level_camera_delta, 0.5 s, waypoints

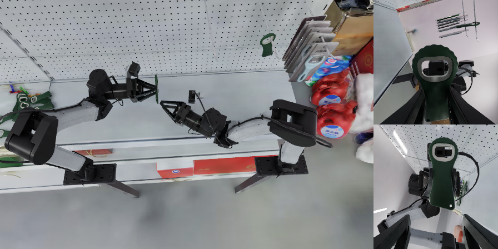R -82 700 370, -88 -12 47, 0 97 26, 62. L -126 694 435, 100 1 6, 2 -97 -23, 30. Camera 928, -1 92 39, 100 1 0

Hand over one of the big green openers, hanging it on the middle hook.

R500500502500500501501 L499493498503500499470
